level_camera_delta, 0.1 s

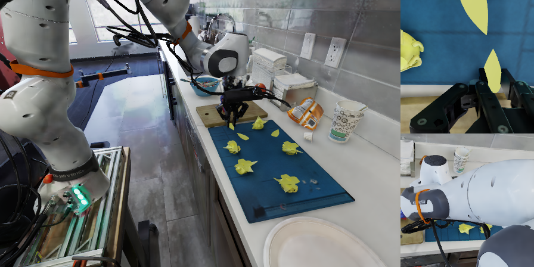R 115 430 718, 0 100 0, -98 0 -19, 24. Camera 451, -2 55 83, 100 4 0

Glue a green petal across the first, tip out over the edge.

R499498498500500500476
